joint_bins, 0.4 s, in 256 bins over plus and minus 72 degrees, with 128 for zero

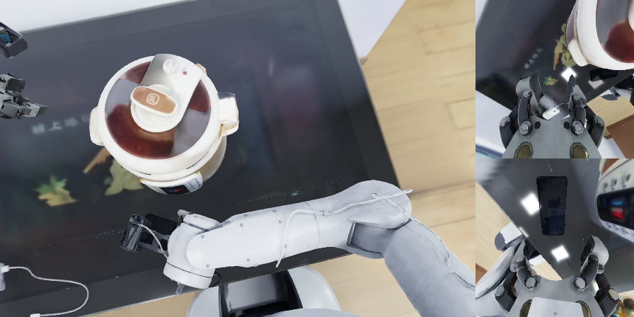R joints -31 -92 6 -93 -46 30 85, 267 161 127, 13 24 -96, 87 -50 0, 106. L joints -25 -42 25 -57 -13 -39 -63, 571 368 325, 25 -24 -94, -70 -71 0, 49. Camera 237 35 919, 23 -5 -97, -22 -98 0

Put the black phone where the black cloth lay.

128 128 128 128 128 128 128 224 128 128 128 128 128 128 128 106
